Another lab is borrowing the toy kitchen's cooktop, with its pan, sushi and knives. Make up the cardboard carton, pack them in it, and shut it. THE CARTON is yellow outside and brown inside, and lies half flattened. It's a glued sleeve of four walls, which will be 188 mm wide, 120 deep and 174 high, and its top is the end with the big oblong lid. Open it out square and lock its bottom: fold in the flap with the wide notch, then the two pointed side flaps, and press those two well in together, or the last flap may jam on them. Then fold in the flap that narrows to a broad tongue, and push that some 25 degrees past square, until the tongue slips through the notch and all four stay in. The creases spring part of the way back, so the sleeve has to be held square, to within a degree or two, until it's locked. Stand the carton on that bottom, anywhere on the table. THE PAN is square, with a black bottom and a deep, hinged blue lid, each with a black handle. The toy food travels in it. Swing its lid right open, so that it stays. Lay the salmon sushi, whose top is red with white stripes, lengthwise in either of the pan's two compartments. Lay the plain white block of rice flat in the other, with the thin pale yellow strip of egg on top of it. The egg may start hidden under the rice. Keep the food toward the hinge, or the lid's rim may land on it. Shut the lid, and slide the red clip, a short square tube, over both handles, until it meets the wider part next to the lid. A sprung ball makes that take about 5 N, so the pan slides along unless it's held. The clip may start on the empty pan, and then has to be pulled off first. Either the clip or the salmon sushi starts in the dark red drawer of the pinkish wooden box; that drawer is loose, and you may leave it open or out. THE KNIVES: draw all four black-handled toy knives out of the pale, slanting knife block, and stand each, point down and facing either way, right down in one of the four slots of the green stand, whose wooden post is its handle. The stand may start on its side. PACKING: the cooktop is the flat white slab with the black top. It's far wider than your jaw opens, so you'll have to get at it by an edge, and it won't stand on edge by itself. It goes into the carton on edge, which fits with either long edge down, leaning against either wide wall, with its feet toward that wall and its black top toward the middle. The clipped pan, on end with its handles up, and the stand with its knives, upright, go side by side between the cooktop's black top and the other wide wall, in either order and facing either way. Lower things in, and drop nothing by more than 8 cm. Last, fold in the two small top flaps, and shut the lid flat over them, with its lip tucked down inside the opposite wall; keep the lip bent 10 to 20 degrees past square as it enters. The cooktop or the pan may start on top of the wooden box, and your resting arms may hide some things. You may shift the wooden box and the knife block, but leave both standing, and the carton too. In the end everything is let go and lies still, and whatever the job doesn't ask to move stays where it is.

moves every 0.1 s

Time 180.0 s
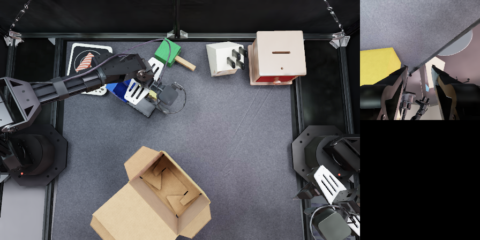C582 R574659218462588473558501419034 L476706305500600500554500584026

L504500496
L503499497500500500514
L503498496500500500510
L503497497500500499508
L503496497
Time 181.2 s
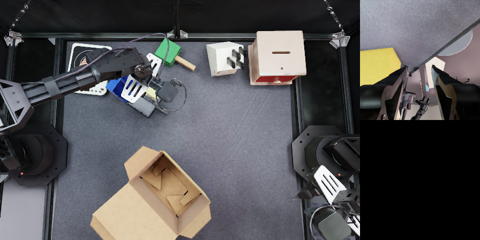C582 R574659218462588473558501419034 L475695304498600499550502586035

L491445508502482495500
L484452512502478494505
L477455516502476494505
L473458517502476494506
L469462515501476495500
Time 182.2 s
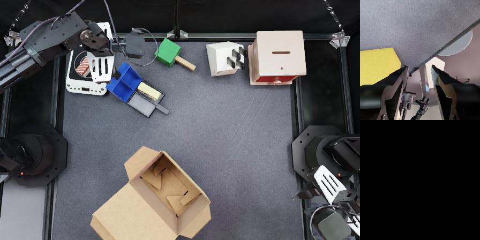C582 R574659218462588473558501419034 L453672315503600501490499600045

L463493511501478498505
L461496513501476498500
L465503512500476499500
L468507513500476499500
L471511513500476500500
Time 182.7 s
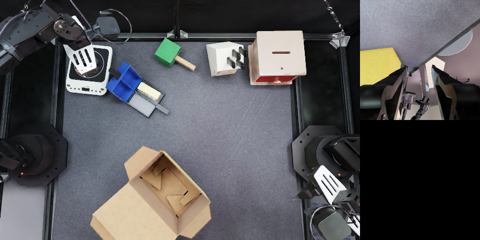C582 R574659218462588473558501419034 L437675321502600500455500589049

L472512514500476500500
L474513514501477500500
L475515513500477500500
L479517512499477501500
L483519509498477501500
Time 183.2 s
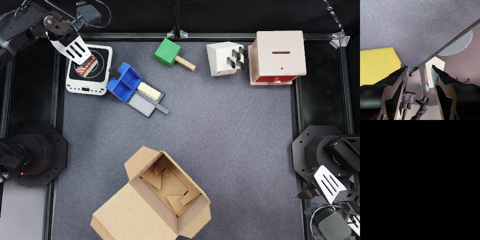C582 R574659218462588473558501419034 L427682327500600500426500568049

L491513507499485500500
L494514503499492500500
L498514502500496500500
L499515501
L499513502
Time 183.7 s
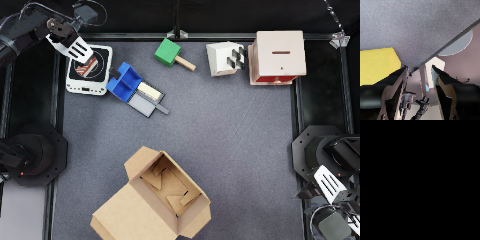C582 R574659218462588473558501419034 L425688328500600499420500560049

L500510502500498500500
L499509502
L498508502
L498509501500498500500
L498507501
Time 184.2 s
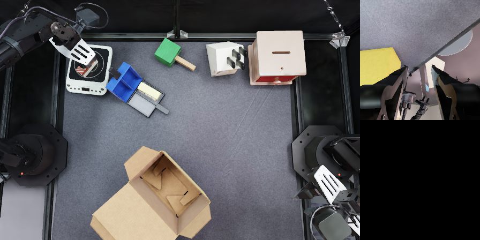C582 R574659218462588473558501419034 L425692328500600499419500558049

L499504501
L499502501
L498502501
hold
hold
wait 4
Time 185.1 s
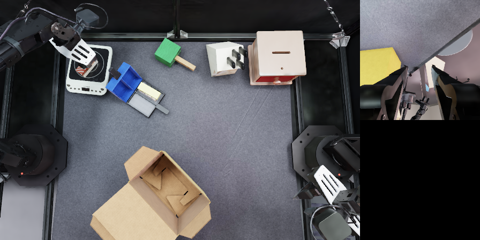C582 R574659218462588473558501419034 L424693328500600499418500558049

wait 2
L499510500
L499519502
L499527502500500499500
L498529501
L499519501
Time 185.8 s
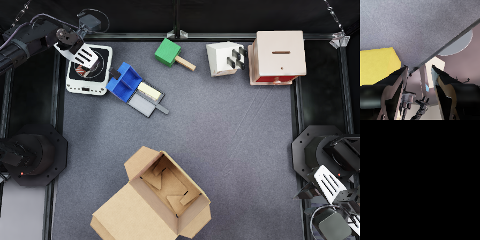C582 R574659218462588473558501419034 L423701329500600499417501556049

L500508501
L500502499500501500460
L501501499500501500460
L501501499500501500465
L501501500500500500466
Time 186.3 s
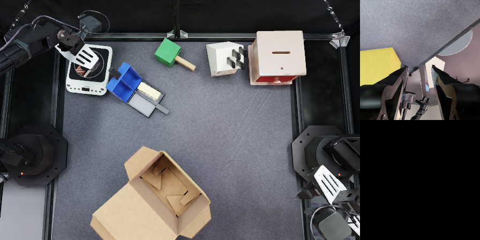C582 R574659218462588473558501419034 L423703329500600499417501556035

L501500500501501500466
L501500500501501499466
hold
hold
L501486499
L501469500
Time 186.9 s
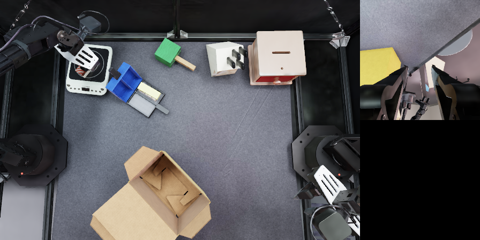C582 R574659218462588473558501419034 L423702328500600498417501556035

L501460497501506500490
L505457498502511499490
L509465491502518498490
L512470483502522498490
L515473477503524498490
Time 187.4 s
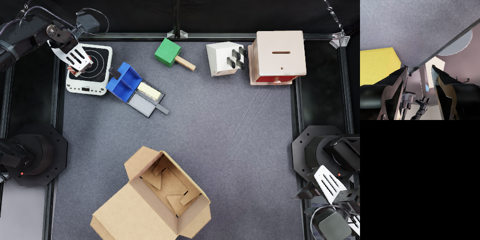C582 R574659218462588473558501419034 L424689324499600498430501572035

L516477471502524498490
L515481466501524499490
L515482465501524499490
L517483465501524499490
L519485465500525500490
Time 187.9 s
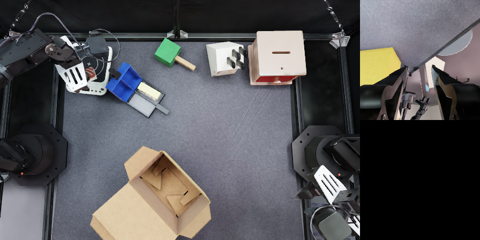C582 R574659218462588473558501419034 L430682310500600499459501591035

L524486467500524500490
L528487470500525499490
L535489475500525499490
L540488482501524498490
L532490490501516498490
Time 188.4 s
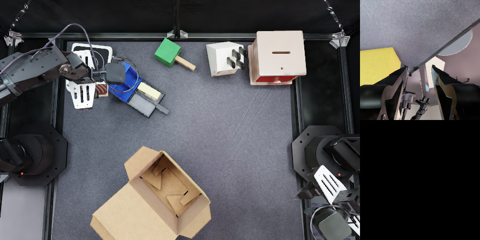C582 R574659218462588473558501419034 L442679298499600499492501600035

L534493492501516498490
L538495492501518498490
L533496493501516499490
L536499492501517499490
L540502494501519499490
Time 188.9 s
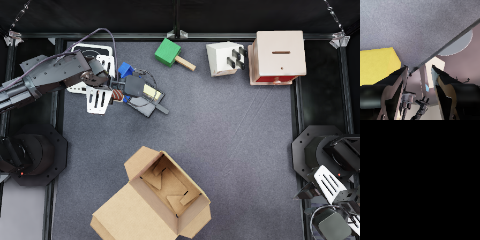C582 R574659218462588473558501419034 L454679295499600499514501599035

L532501495501516498490
L533508496501517498490
L533516498500519498490
L528513499500515498490
L523518499500515498490
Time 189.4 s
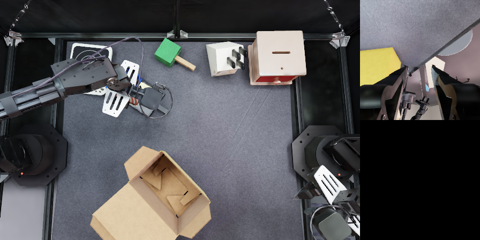C582 R574659218462588473558501419034 L464686294499600500537501593035

L520525502501517498490
L516525501500516498490
L512525500500511499490
L507524498500507499490
L505523497500506499490
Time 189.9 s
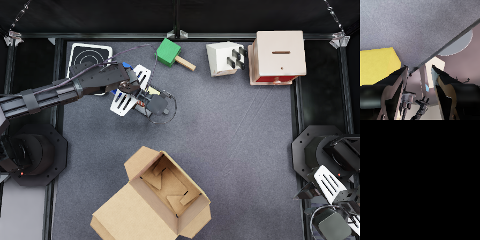C582 R574659218462588473558501419034 L468697295500600500551500586035

L504517496500505499490
L503513496500503500490
L503511496
L503510496
L502509496
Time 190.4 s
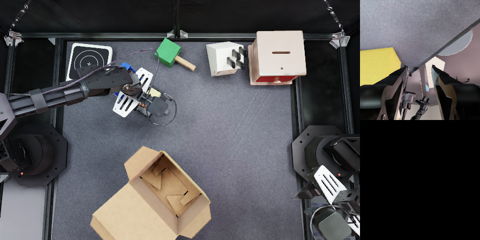C582 R574659218462588473558501419034 L469703296500600501552500585035

L502508496
L502508495
L503508496
L503506495
L503503496
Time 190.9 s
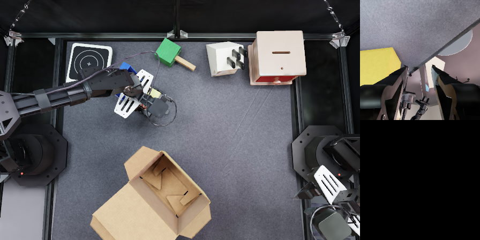C582 R574659218462588473558501419034 L469706296500600501552500585035

L503501496
L503500496
L503499495
L503498495
L503499495
L502499495
L502499495
L503498496
L503498496
L503498496
L503499495
L503499496
L502499495
L502499495
L503499496
L504498496
L503498495
L503497496
L503499496
L503498496
L503499496
L503499495
L503498496
L503499495
L503501495
L504505493500503499490
L505507493499504499490
L505508492499504499490
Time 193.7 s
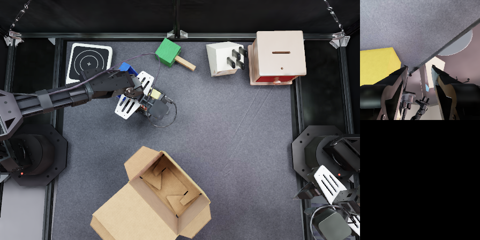C582 R574659218462588473558501419034 L469708295500600500553499585035

L505504493500503499490
L503503493
L503501494500502500514
L503500495500502500507
L503499496500502500506
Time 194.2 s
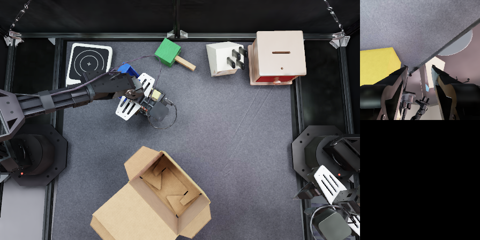C582 R574659218462588473558501419034 L469709295500600501554499584043

L503499495
L504498495
L503499495
L503498496
L503485496
L503471495
L504452497499501497500
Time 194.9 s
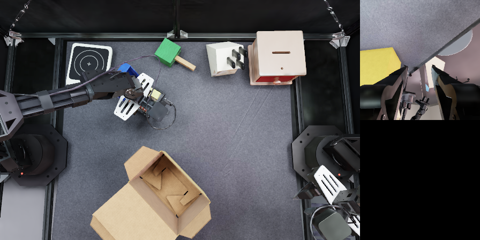C582 R574659218462588473558501419034 L468706294498600499554502584042

L507438498498501494500
L507445502493501488500
L504458506488501483500
L502466512487499480500
L500469514486499479500
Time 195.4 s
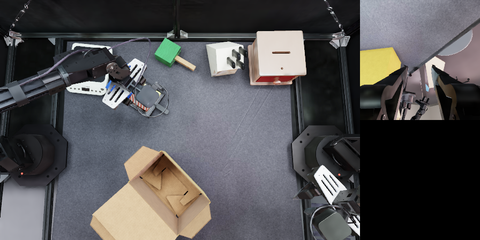C582 R574659218462588473558501419034 L468689296515598485556504583042

L498471512486499479500
L495473511486499479500
L494471512487499479500
L493471511487499479500
L492470512488499478500
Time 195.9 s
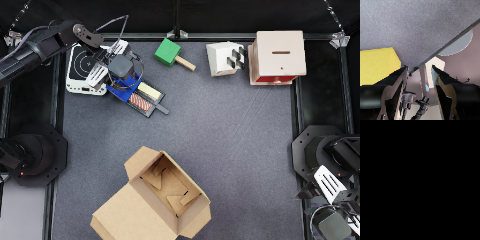C582 R574659218462588473558501419034 L465680303542584467556505583042

L490470511488499478500
L487470513488499478500
L485471513488499478500
L482475513487499478500
L480480515487499478500
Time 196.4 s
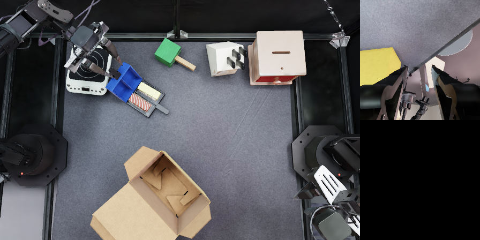C582 R574659218462588473558501419034 L456669311565561455555502583042

L477488514487499478500
L475493515488499478500
L485495509492499485500
L488499507492500485500
L492502505491502482500
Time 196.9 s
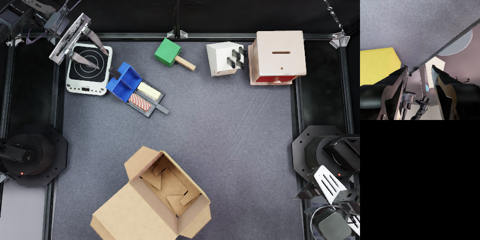C582 R574659218462588473558501419034 L447668316578537449555500584042

L493502503492502485500
L498505501495501491500
L505505497498500495500
L507507496499501496500
L507505496499501496500
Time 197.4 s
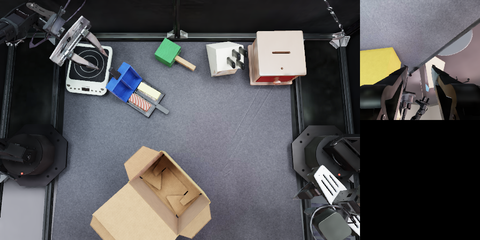C582 R574659218462588473558501419034 L446672318581526447555501584042

L508505495499501496500
L508504494500501496500
L508504495500501497500
L508504495499501497500
L506502496499501497500
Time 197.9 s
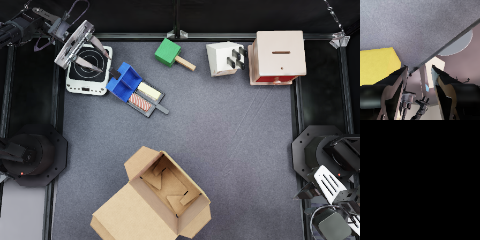C582 R574659218462588473558501419034 L447676317581524447555501584042

L506499496500501497500
L505498496
L504496496
L504496496
L504496497
L504496497
L504496497
L504495497
L504496497
L505496497
L504496497
L504496497
L504496497
L504496496
L503496497
L504496497
L504495497
L505496496
L504496497
L504496497
L504496498
L504496497
L504495497
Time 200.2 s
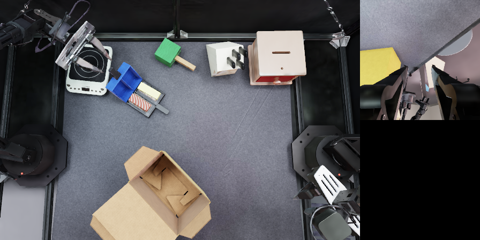C582 R574659218462588473558501419034 L447676317581524447554500584042

L504495497
L504497496
L503497497
L502497497
L503497497
L506503496
L509509493
L511514491
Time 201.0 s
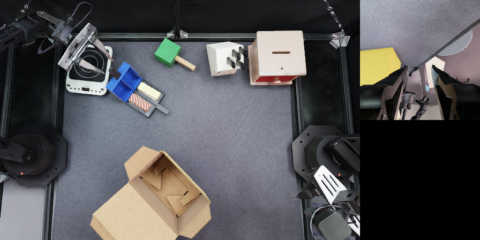C582 R574659218462588473558501419034 L449678316581524447555499584042

L512515490
L511515492
L511514492499500499500
L508509494
L505504497
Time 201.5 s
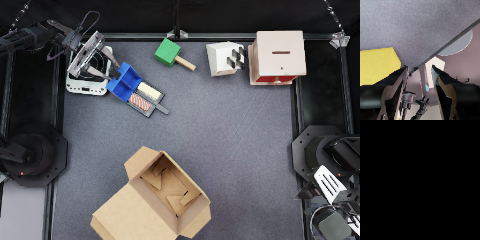C582 R574659218462588473558501419034 L452684313581523447555500584042

L503499497500501498460
L503498498500501498460
L502498498500501499473
L502498498500501499477
L502498498500501499477
L502498498500501499477
L503498497
L503498498
L508497494504501505490
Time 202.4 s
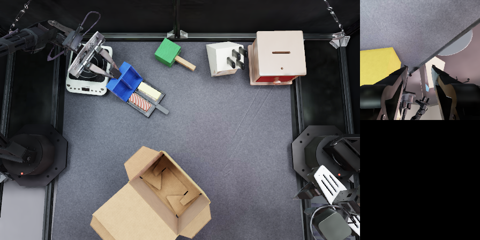C582 R574659218462588473558501419034 L453685313581523447555501584024

L513494490509501512490
L518493486512501517490
L519494486514501518490
L519495484513501518490
L519498485513501519490
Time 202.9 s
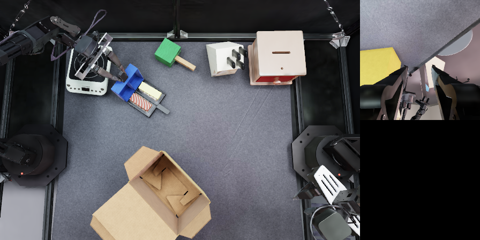C582 R574659218462588473558501419034 L460682309572550453554500584024

L519499485513501519490
L519500484513502519490
L519503484513502519490
L520504485513502519490
L519505486514502519490
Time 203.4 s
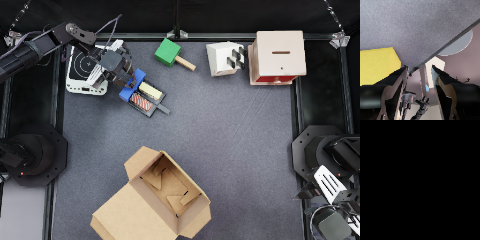C582 R574659218462588473558501419034 L468683303554576465554500584024

L518507486514502519490
L517509486513502519490
L517510487513502519490
L516512488513502520490
L516512488513501519490
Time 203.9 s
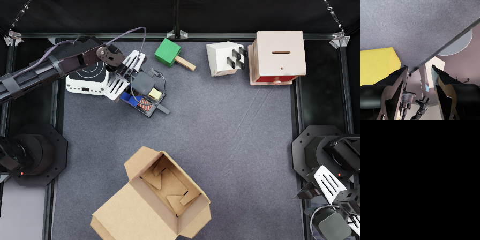C582 R574659218462588473558501419034 L475687298530594482554499584024

L514514489513502520490
L514514489513502519490
L513515491513502519490
L512516491512501519490
L511517493512500520490
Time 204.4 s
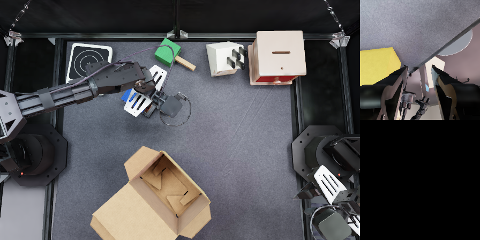C582 R574659218462588473558501419034 L481694294501600500555499583024

L511516492512500519490
L510517493513501519490
L510515495513501518490
L507509498508500511490
L506508499507499510490
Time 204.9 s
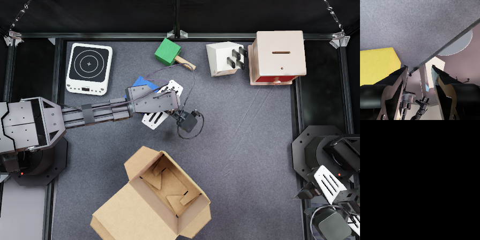C582 R574659218462588473558501419034 L483702291475596516556500583024

L506507499508499509490
L506507498508500510490
L505503498505500506490
L506501499504500504490
L506501499505500504490
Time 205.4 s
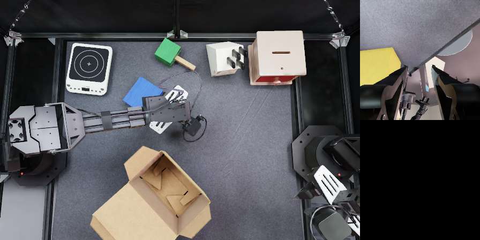C582 R574659218462588473558501419034 L484707291463590524555501583024

L505503499506500506490
L506503498506500506490
L505504498505500506490
L506499499504500503490
L505498500
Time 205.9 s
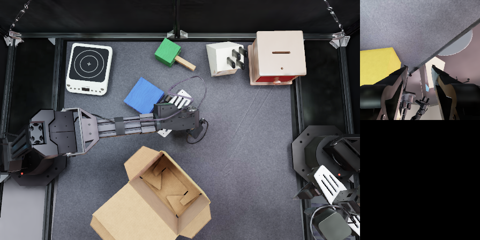C582 R574659218462588473558501419034 L484709291454584530555500584024

L504499499
L504497500
L504498500
L504498500
L504498500
L504498499
L504498499
L504498499
L504498499500501498515
L504498500500501498515
L504498499500501498513
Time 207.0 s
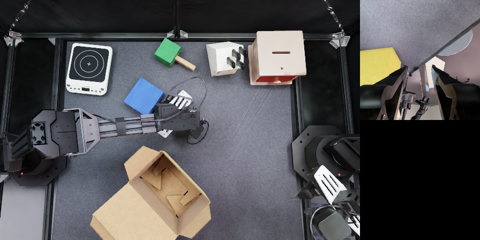C582 R574659218462588473558501419034 L485710290455584529555500584037

L503496500
L503496500
L502495500
L503495500
L508483497
L513471493
L518456490502499498500
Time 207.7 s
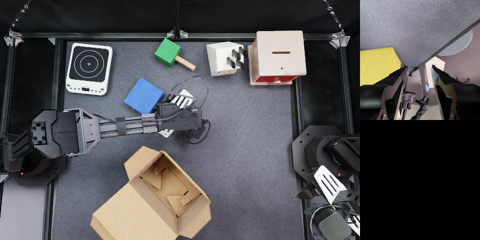C582 R574659218462588473558501419034 L486705290454584529554500584038

L518448489503498498500
L511460496508492498500
L503476503512487497500
L495486513515484497500
L491487518515483497500
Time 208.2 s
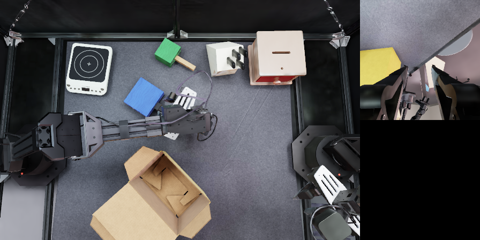C582 R574659218462588473558501419034 L488696290450580532540489591038

L487487523515482498500
L485488525516481498500
L482489526516481499500
L481490526516481499500
L480490526516481499500
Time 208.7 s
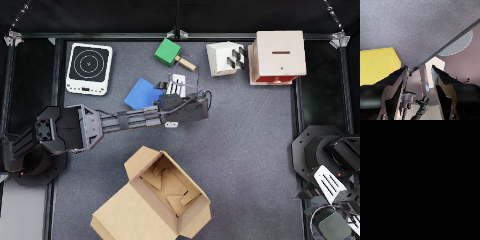C582 R574659218462588473558501419034 L481693300441574533513468594038

L480490527516481499500
L480491527516481499505
L478491527516481500505
L478491526516481500500
L478491525516481499500
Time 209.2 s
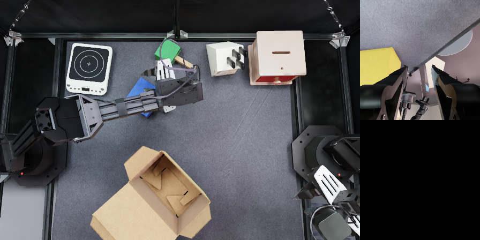C582 R574659218462588473558501419034 L472692311432567530486448584042

L478492524517482499500
L479493524517482499500
L480493522517482498500
L480497521516481499500
L480498520516481499500
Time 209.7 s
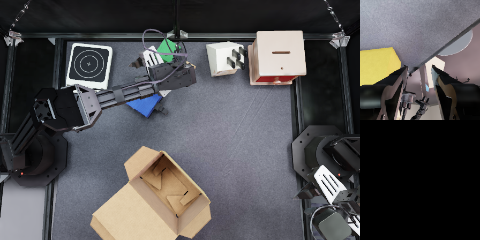C582 R574659218462588473558501419034 L463692320425562525464431563042

L482500518516481498500
L482500517517481498500
L483502516516481498500
L483505513516481498500
L482508512516481499500
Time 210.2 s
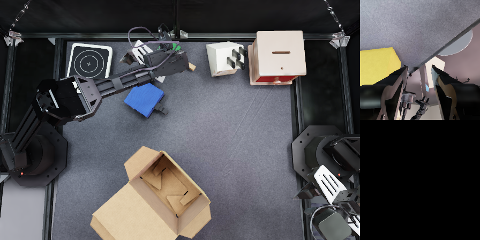C582 R574659218462588473558501419034 L455695327421559515448421534042

L482511509516482500500
L483512508516483500500
L488508505511489500500
L488506504507494501500
L488504504504497501500
